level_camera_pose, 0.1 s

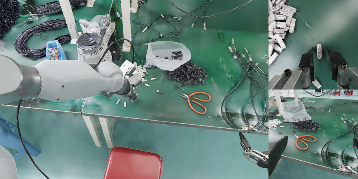R 380 642 268, -15 21 96, 99 0 16, 100. L 0 823 492, 27 93 26, 71 0 -70, 18. Camera 835, 0 84 55, 100 0 0
R595661317485521596599500516100 L500706373527593526571500430018

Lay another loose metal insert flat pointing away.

L500706373527593526571500430015
